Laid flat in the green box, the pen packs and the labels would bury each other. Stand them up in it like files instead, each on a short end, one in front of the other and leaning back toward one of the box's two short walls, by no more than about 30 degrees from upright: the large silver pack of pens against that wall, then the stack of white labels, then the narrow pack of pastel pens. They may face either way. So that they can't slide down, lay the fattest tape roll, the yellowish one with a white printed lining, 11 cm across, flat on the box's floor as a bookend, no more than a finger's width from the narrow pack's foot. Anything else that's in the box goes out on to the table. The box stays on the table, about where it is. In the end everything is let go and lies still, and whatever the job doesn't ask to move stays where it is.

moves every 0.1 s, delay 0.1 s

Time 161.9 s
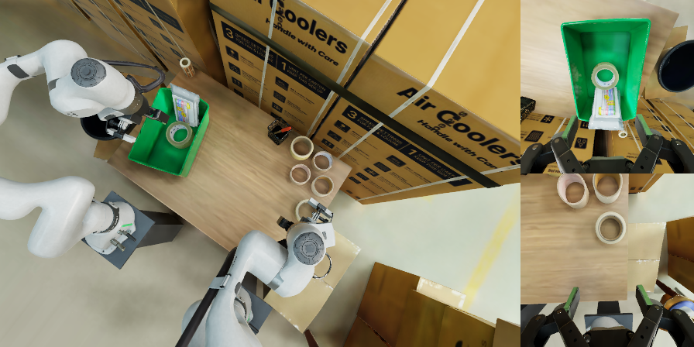C580 R535741242506599509583500444085e462638146 L411726337503599510406500533086e296667291

hold
hold
hold
hold
hold
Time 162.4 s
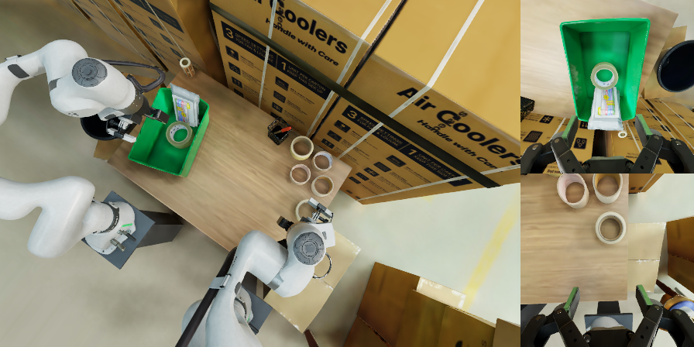C580 R535741242506599509583500444085e462638146 L410726337503599510406499533086e296667291

hold
hold
hold
hold
hold
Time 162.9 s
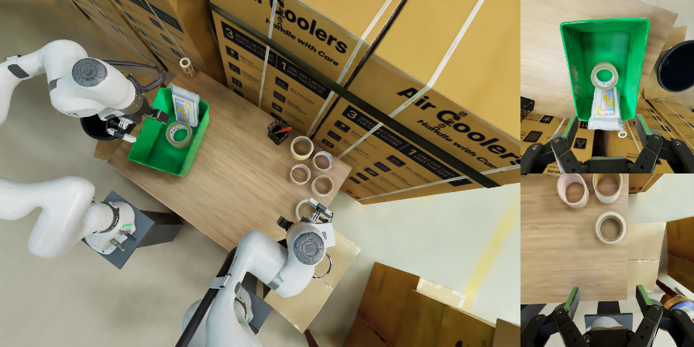C580 R535741242506599509583500444085e462638146 L410726337503599510406499533086e296667291

hold
hold
hold
hold
hold
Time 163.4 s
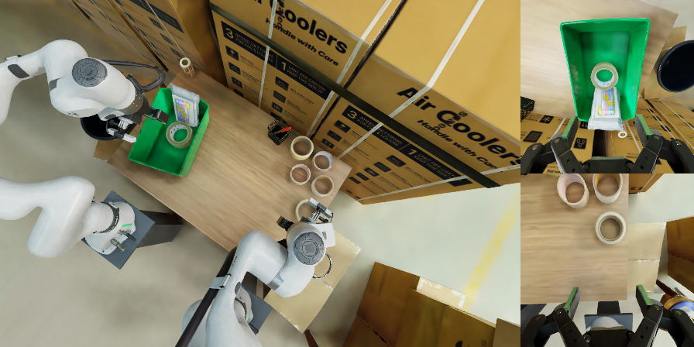C580 R535741242506599509583500444085e462638146 L410726337503599510406499533086e296667291

done
